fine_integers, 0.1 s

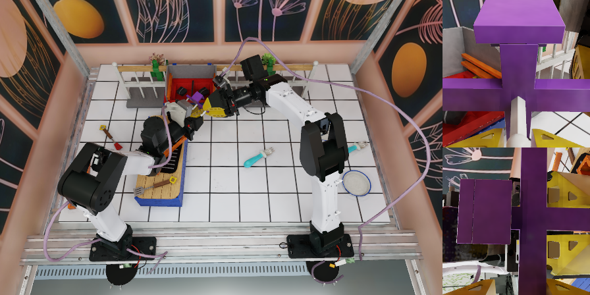R 369 36 222, -25 94 -22, 20 -17 -97, 28. L 396 69 180, 73 -68 -2, -68 -73 2, 11. Camera -164 1 945, 48 0 -88, -1 -100 0
36892,3587,22171,-17533,-3636,834,2782,39634,6934,17979,18065,-6877,17498,1132

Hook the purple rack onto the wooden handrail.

36804,3541,21876,-17578,-3557,972,2802,39541,6882,18108,17915,-6968,17578,0
